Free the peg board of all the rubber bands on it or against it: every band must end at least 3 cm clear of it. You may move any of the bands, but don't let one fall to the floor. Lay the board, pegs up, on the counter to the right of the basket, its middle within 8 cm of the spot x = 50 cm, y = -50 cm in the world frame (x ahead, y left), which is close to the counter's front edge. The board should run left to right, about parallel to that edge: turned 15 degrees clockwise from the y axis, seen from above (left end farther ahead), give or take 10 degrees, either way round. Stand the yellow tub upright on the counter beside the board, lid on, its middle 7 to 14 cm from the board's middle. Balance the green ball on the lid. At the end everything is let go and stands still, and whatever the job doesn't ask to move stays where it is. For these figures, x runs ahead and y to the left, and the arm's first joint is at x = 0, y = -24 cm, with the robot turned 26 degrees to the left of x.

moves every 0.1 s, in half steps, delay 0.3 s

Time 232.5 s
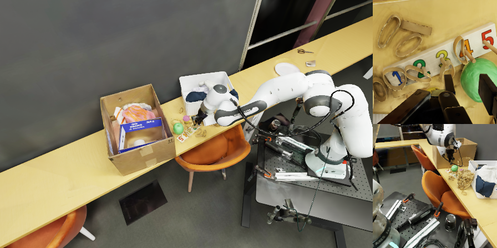C554 R521749436470595508413476456030e642639395

hold
hold
hold
hold
hold
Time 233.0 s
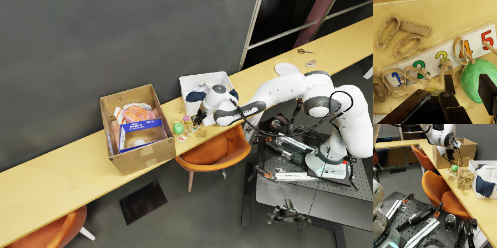C554 R521749435471595508413477456030e641639394

R506510507502510496500
R510518516504522495500
R514530526507534490500
R515542534510544489500
R515548538511548485500
R514550542514550484500
R512550545514552484500
R512550550514552484500
